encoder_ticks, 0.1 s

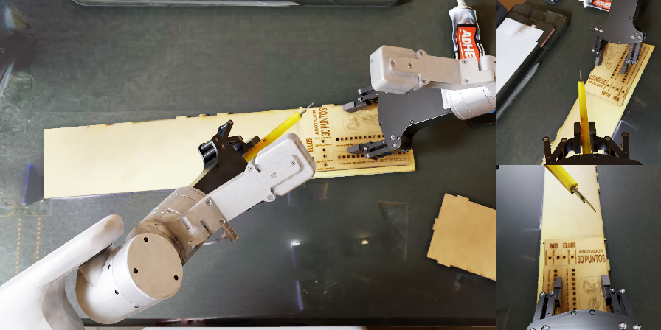R joints 70 48 -106 -72 46 -10 50, 418 -129 22, -5 72 -70, 100 8 1, 49. L joints -8 33 51 -127 -11 56 5, 364 5 97, 64 -43 -63, -73 -59 -34, 10. Camera 140 9 871, 26 0 -97, 0 -100 0
2842,2595,837,1229,2569,1930,2618,49,1955,2429,2627,607,1918,2685,2110,10

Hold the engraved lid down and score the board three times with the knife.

2838,2593,833,1231,2566,1930,2617,49,1959,2334,2579,613,1832,2814,2165,0
